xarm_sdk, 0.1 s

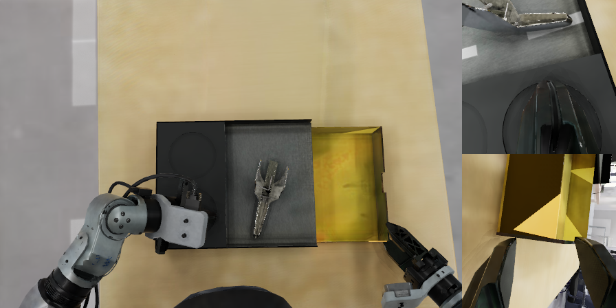R 140 -261 39, 78 46 -43, 45 7 89, 46. L 197 34 87, -5 -74 -67, -94 26 -22, 0. Camera 149 5 859, 19 -2 -98, -10 -99 0
right.set_servo_cartesian([140.3, -260.7, 39.1, 115.7, -8.6, 116.7])
right.set_gripper_position(476)
left.set_servo_cartesian([197.2, 33.8, 86.9, -162.1, -45.5, -118.6])
left.set_gripper_position(0)

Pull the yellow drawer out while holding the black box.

right.set_servo_cartesian([139.0, -271.9, 34.4, 117.1, -7.6, 116.0])
right.set_gripper_position(467)
left.set_servo_cartesian([195.2, 39.0, 80.5, -165.3, -45.2, -115.7])
